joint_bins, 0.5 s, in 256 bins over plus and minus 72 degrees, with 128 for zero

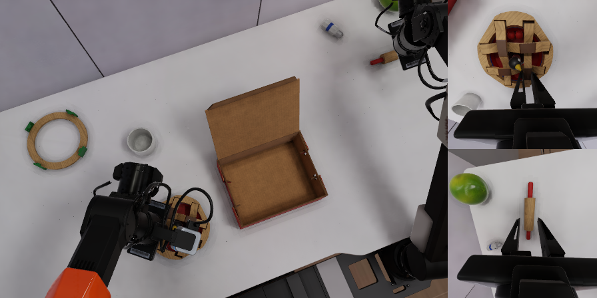R joints -14 130 -112 52 -17 77, 441 -497 53, 20 -38 -90, -97 3 -23, 34. L joints -30 110 -79 57 -9 99, 247 158 47, -10 -13 -99, -79 62 0, 13. Camera 171 51 843, 24 -9 -97, -36 -93 0

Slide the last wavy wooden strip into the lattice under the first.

128 128 128 128 128 128 90 129 129 126 129 127 129 0
